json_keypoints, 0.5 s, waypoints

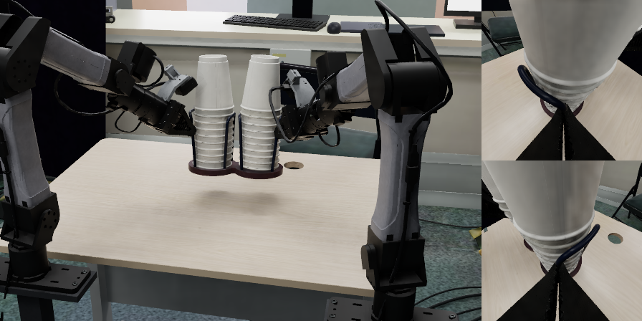R 387 -67 171, 47 71 -53, 76 -63 -18, 3. L 374 123 166, 52 -61 -60, -69 -71 14, 3. Camera -868 -253 641, 90 19 -39, 21 -98 0
{"right": {"points": [330.7, -152.2, 234.4, 378.0, -60.0, 172.8, 395.1, -74.3, 168.8]}, "left": {"points": [311.9, 196.2, 237.5, 366.4, 114.5, 167.6, 382.0, 130.8, 164.5]}}

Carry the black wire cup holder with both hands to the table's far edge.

{"right": {"points": [414.0, -126.3, 254.0, 471.2, -36.4, 198.0, 486.2, -49.5, 195.9]}, "left": {"points": [408.2, 221.7, 256.8, 467.7, 139.8, 191.5, 482.0, 153.8, 190.1]}}
